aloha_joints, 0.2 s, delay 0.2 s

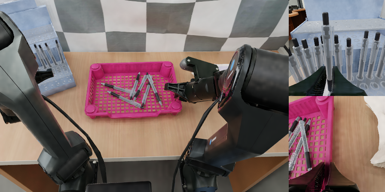R joints -21 78 -18 66 31 -73, 239 -132 43, 50 34 -80, 4 -93 -37, 7. L joints 47 95 -17 30 -59 -6, 296 353 104, 89 37 -28, 37 -93 -2, 9. Camera -192 1 581, 62 -3 -78, -2 -100 2
[0.816, 1.652, -0.293, 0.520, -1.023, -0.111, 0.09, -0.361, 1.364, -0.319, 1.152, 0.536, -1.278, 0.07]

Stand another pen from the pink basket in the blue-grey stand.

[0.829, 1.733, -0.275, 0.505, -1.106, -0.081, 0.05, -0.361, 1.372, -0.317, 1.138, 0.540, -1.264, 0.01]
